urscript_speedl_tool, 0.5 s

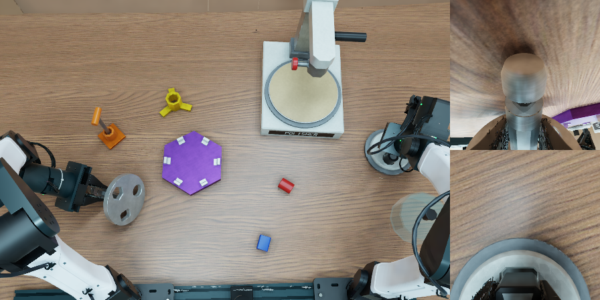R 417 862 333, 17 87 46, 94 0 -33, 25. L -273 869 201, 65 76 -2, 25 -18 95, 18. Camera 903, 1 94 33, 100 -1 0

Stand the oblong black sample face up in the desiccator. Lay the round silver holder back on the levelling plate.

speedl(in_tool([0.000, -0.001, -0.001, 0.00, 0.00, 0.00]), a=5) # right
rq_move(255) # right
speedl(in_tool([0.000, 0.000, 0.000, 0.00, 0.00, 0.00]), a=5) # left
rq_move(255) # left
